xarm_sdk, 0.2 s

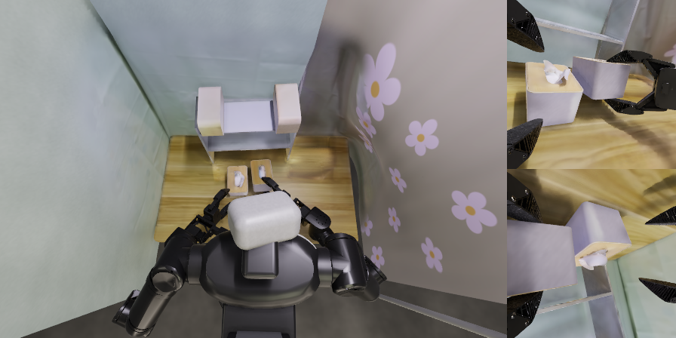R 360 -15 89, 66 71 -25, 34 2 94, 83. L 293 129 104, 75 -54 -39, -48 -3 -88, 92. Camera 30 12 1263, 32 1 -95, 2 -100 -1
right.set_servo_cartesian([360.2, -14.9, 89.1, 105.1, -13.4, 133.3])
right.set_gripper_position(766)
left.set_servo_cartesian([293.3, 129.5, 103.6, -114.1, -16.1, -118.8])
left.set_gripper_position(850)

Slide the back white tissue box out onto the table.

right.set_servo_cartesian([359.1, -12.8, 77.1, 105.2, -13.4, 133.4])
right.set_gripper_position(555)
left.set_servo_cartesian([293.1, 129.2, 103.7, -114.1, -16.1, -118.8])
